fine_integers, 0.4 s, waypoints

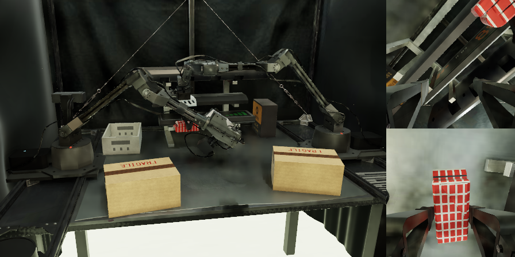R 96 68 117, 13 3 -99, 99 11 13, 39. L 87 -52 138, 100 1 0, -1 69 72, 54. Camera -1068 220 459, 95 -14 -29, -15 -99 0
9587,6751,11665,20430,22747,1632,3850,8695,-5218,13829,6220,14817,6398,5440

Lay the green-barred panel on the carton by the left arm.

9158,5107,16028,18133,24938,1968,0,7839,-5296,12318,7721,14381,7646,5440
